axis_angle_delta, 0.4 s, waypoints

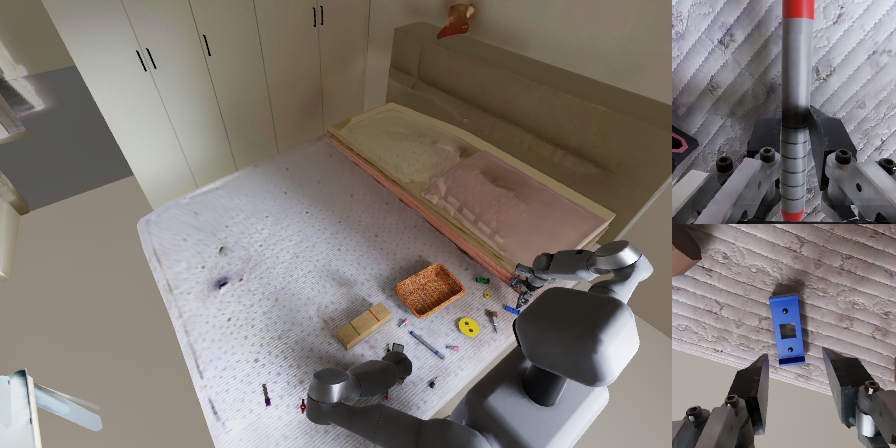R 240 -659 62, 0 0 -100, 43 -90 0, 39. L 338 35 22, 13 -17 -98, -76 -65 1, 17. Camera 41 520 1495, 56 -40 -73, -58 -81 0

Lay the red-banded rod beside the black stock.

right position: 0.0 0.0 0.0; rotation: -0.87 0.19 -0.46 0.1; gripper: 4.0
left position: 0.3 0.3 -0.8; rotation: 0.58 -0.60 -0.55 0.4; gripper: 0.0
